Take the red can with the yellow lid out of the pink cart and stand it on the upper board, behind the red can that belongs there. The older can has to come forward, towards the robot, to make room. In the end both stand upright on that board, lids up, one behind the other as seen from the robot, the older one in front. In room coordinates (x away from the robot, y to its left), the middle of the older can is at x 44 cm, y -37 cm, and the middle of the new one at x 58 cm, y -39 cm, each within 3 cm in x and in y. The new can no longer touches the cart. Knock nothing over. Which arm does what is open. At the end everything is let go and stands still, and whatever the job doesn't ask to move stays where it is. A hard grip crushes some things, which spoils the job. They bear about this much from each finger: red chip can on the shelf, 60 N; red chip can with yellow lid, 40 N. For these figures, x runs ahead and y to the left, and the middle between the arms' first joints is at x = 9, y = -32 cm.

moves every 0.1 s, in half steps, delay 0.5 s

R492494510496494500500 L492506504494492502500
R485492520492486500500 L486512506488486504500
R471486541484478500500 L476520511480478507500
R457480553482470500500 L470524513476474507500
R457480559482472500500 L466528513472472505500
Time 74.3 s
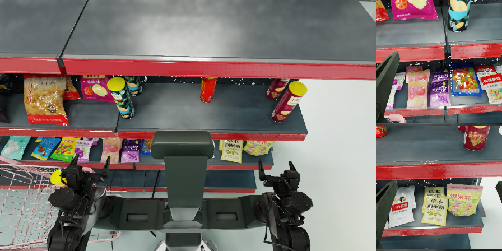C559 R585682324504512599600503496106 L416676326502508600600502498106

R455480559484474500500 L462528511472472503500
R455482559488476500500 L458526509472472503500
R447482559490476500500 L458526509472474501500
R451484559492480500500 L454530507470474499500
R447482557494480500500 L450532505470474497500
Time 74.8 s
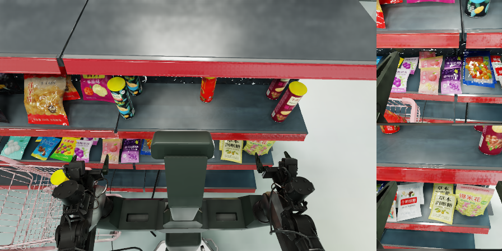C559 R580678332492521597600503508106 L411681328487521597599508511106

R451484557496484500500 L446534503470480493500
R449484557498486500500 L444536501470482491500
R449486559498488500500 L424536488474474487500
R449486559500486500500 L432538488476482483500
R449486557502488500500 L430538482481482480500
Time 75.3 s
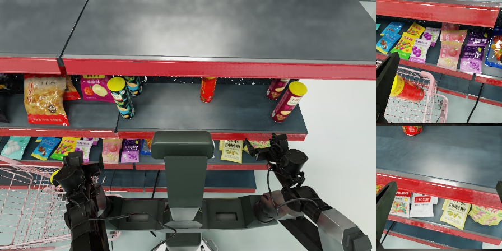C559 R571673347477530593597505523106 L401688330467543584594515530106

R447486557502490500500 L440536486486492482500
R445488557502490500500 L437536480491492480500
R447488557504490502500 L440534482495496480500
R447488557506490502500 L439536478500496482500
R447488557506492500500 L441538477502500484500
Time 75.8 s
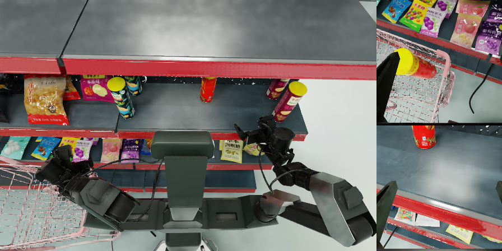C559 R560669364469530590595505531106 L387697329463563568592516536106

R445490559506492500500 L443540475506502484500
R445490557506492502500 L443540477510502486500
R447494559508494502500 L443542477514502486500
R447494559508494502500 L445542477516504490500
R453500551506494500500 L447546477518502492500
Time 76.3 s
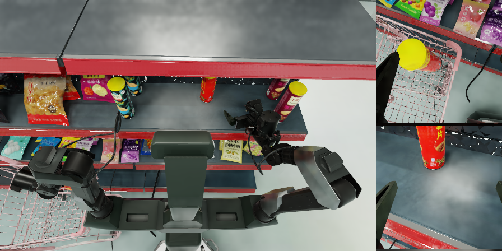C559 R550666379465527589593504536106 L374705324470570565593506536106

R461498543506496500500 L453546479520502491500
R473498523506496500500 L472534487512502494500
R476498515504496500500 L476532491514502494500
R478500511 L478528495518504498500
R478498511 L478532493516502498500
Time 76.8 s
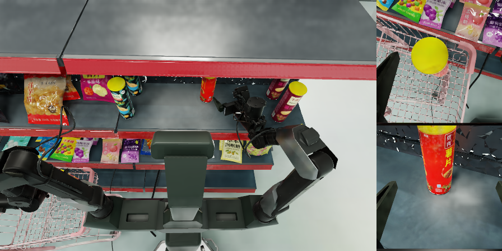C559 R540665394462522590592503538106 L361713320478562575595496531106

R480500507502496500500 L484526494512502496500
R482500504 L490522500512502498500
R484498502 L494520504512502498500
R484498500 L496520504512504498500
R484498500 L494516504512504500500
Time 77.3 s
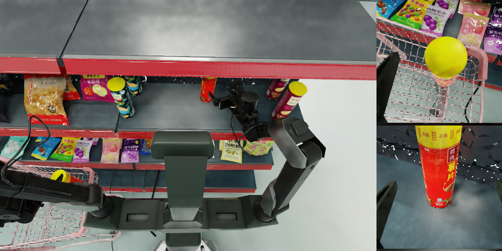C559 R537665399462519591593502538106 L355719317481553583596492527106

R484500500502496500500 L496516504512502498500
R484500500 L498516504510502498500
R486500498 L498512502506502500500
R486496496 L498508500
R486496494
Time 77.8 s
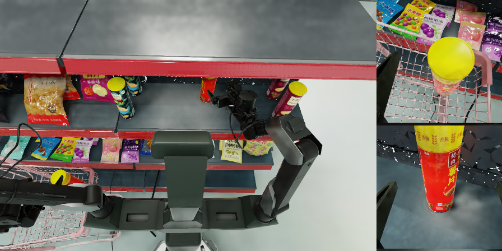C559 R536666401462519591593502538106 L353724318484544588596488524106

R488496494
R488498494
R488498494
R490498494
R494498496
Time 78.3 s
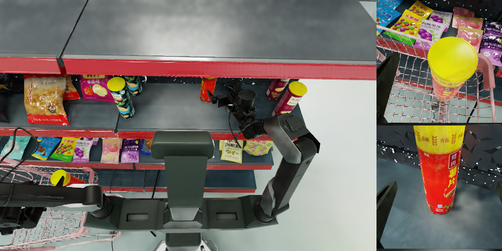C559 R536666402462518591593502538106 L353726318485539591597487522106

hold
hold
hold
R490504516 L502518510
R485508534 L504538518
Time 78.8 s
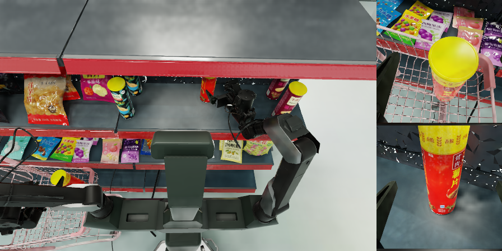C559 R535666402461518590592502539106 L352726318485539591597487522106

R477512551 L513550524
R475514555 L517554526
R475512557 L517554526502502500500
R477510559 L519552524
R479510553 L517550522
R483510548 L515546520
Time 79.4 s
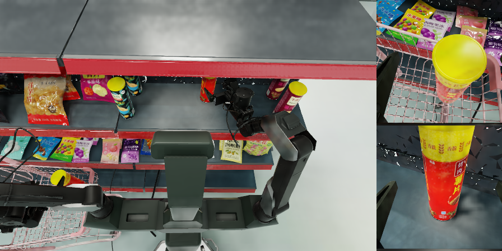C559 R532666406461517590592502539106 L351730320484539591597488523106

R489508536500500500484 L514536516500502498484
R495506526502500500484 L512526512500500498484
R502502514500502500460 L508514506500500498460
R506502508500502500466 L506508502500502500466
R508498506500502500480 L504502500500500500480
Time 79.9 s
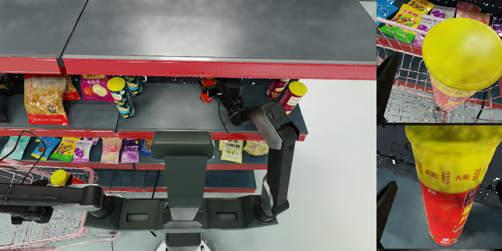C559 R526669419461518590592502540106 L353743326484537591597488522106

R508500504500502500491 L502500500498500498491
R506498504500502502491 L502502500498500500491
R506500504500502502491 L500502500498500500491
R508488504 L498488500
R508474502 L496474500
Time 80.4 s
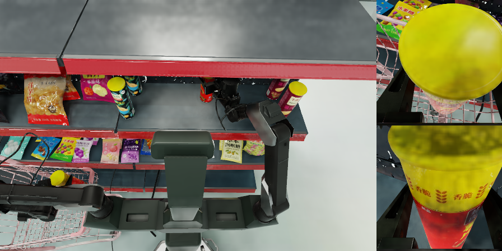C559 R524670422460518590592501540067 L355746327485537592597487521067

R508464488 L496448502
R511456476504504502490 L498426502498502508490
R515460464504504502490 L504418504496502512490
R511476454 L508416504496502514490
R507488448 L516418506496502514490
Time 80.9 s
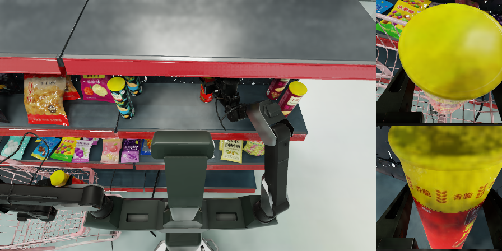C559 R524670422460520590592502540067 L355745327485539591597486522067

R507490450 L518420508494502512490
R509488450 L524420509496504512490
R511488450 L528422513498506512490
R511488450 L532426517500506510490
R511490450 L536428519500506510490
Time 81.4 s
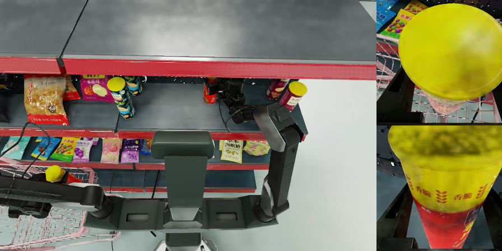C559 R528665414462520591592501538067 L357729328484541590598493521067

R511492450 L541430521500506508490
R511492450 L545432523502508508490
R513492450504500502490 L547436525504510508490
R513490452 L547442525504510506490
R505490468 L530460517504508506490
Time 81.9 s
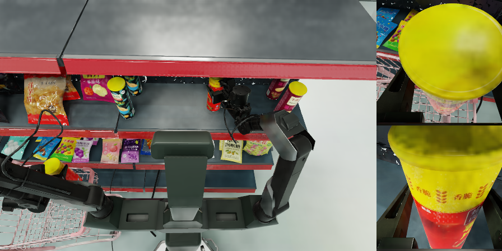C559 R531665405462520590592501538067 L363714330484543589598498519067

R503490474 L526466515504508506490
R503492474 L528468515504508502490
R505492472 L528468517504508504490
R503490476 L522472513502508504490
R503490478 L518476512502508506490
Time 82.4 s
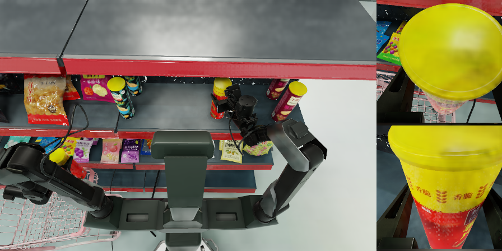C559 R535666394463520591593501538067 L373701335488541590599499513067

R501490480 L514480510502504504490
R502490482 L512482508502504504490
R500492484 L512484506502506504490
R502492484 L512486506
R502492484 L510484508502504504490
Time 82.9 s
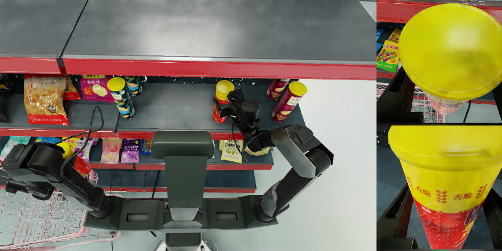C559 R537666389463520591593501538067 L380696338493540591600498508067

R500490488 L508486508502504504490
R498490492 L504490504
R496490494 L500494502
R496490496 L500494502
R496490496 L500494502
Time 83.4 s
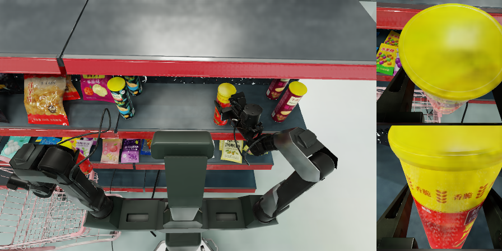C559 R539666386463520591593501538067 L382693339496540592600498506067

R496490496 L500496502
R496492498
R498496498
hold
hold
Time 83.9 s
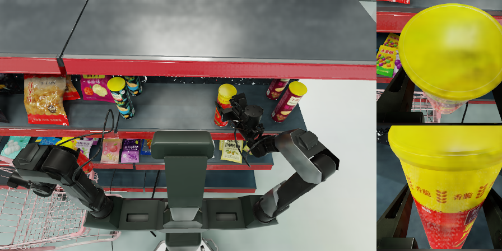C559 R539666385463519591593501538067 L383692340496540592600498505067

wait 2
L518486508500506500490
L536472517500512502490
L551460523502516504490
L557454523502518506490
L559456523500520504490
L559456521500520506490
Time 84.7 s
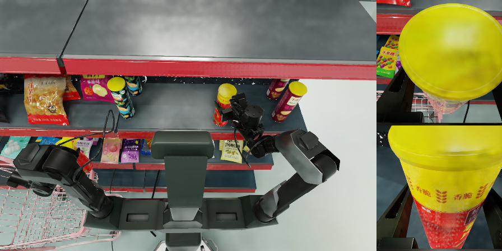C559 R538665384462518591592501538067 L384691340498539592600499503067

L561454520500522506490
L560454518502522504490
L560454516502522504490
L562456516500524504490
L562456514500524502490
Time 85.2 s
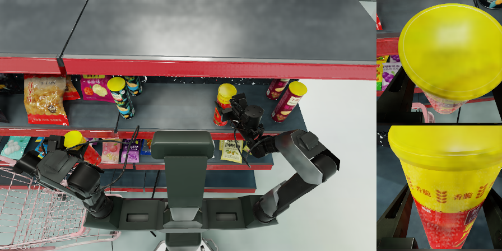C559 R538665384462518591592501538067 L396683345510539591600498490067

L562458516500526502490
L564458516500526502490
L564460514500526500490
L566462516502526500490
L567464520500526500490
